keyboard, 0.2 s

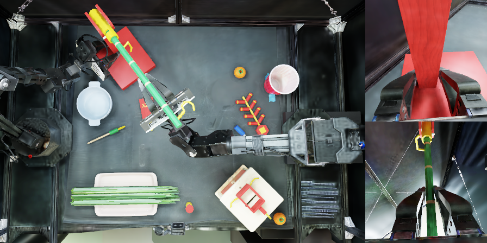R -77 653 143, -57 -33 76, -81 3 -59, 13. L -214 949 320, 74 34 58, 61 1 -79, 32. Camera 1005, 2 100 6, 100 -2 0

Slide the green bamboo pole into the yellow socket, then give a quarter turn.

R> a1 w1 x13 L> x32
